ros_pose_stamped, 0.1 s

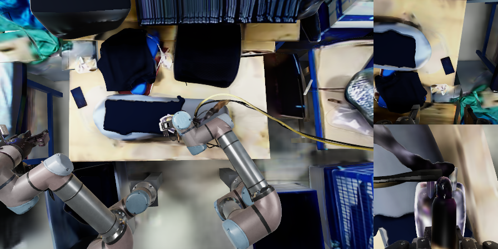R 399 61 237, 3 8 -100, -93 36 0, 31. L 374 607 577, 47 0 -88, 2 100 1, 62. Camera 297 28 1543, 7 -1 -100, -6 -100 0
right_pose: {position: {x: 0.3987, y: 0.0608, z: 0.2368}, orientation: {x: -0.566, y: 0.823, z: 0.023, w: 0.034}}
right_gripper: {position: 0.0311}
left_pose: {position: {x: 0.3737, y: 0.6071, z: 0.5771}, orientation: {x: 0.010, y: 0.971, z: 0.005, w: 0.240}}
left_gripper: {position: 0.0617}

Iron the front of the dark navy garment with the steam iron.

right_pose: {position: {x: 0.3988, y: 0.0609, z: 0.2307}, orientation: {x: -0.566, y: 0.824, z: 0.023, w: 0.031}}
right_gripper: {position: 0.0002}
left_pose: {position: {x: 0.3735, y: 0.6071, z: 0.5773}, orientation: {x: 0.010, y: 0.971, z: 0.005, w: 0.241}}
left_gripper: {position: 0.0616}
